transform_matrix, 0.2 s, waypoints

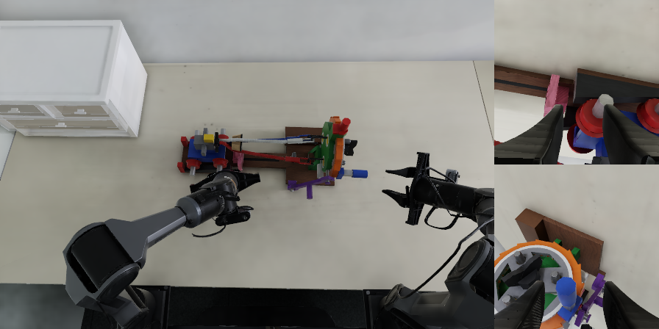R 288 -300 131, 45 59 -67, -86 10 -49, 41. L 304 99 101, 49 3 -87, -17 98 -6, 28. Camera -11 4 989, 37 5 -93, 2 -100 -4
right matrix: 0.220 -0.865 0.451 0.288 -0.800 0.104 0.590 -0.300 -0.558 -0.491 -0.669 0.131; gripper: 0.041
left matrix: -0.852 -0.174 0.494 0.304 -0.181 0.983 0.035 0.099 -0.491 -0.060 -0.869 0.101; gripper: 0.028

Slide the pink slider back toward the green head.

right matrix: 0.220 -0.865 0.451 0.288 -0.800 0.105 0.590 -0.301 -0.558 -0.491 -0.669 0.131; gripper: 0.042
left matrix: -0.822 -0.019 0.569 0.321 -0.021 1.000 0.002 0.080 -0.569 -0.010 -0.822 0.103; gripper: 0.027
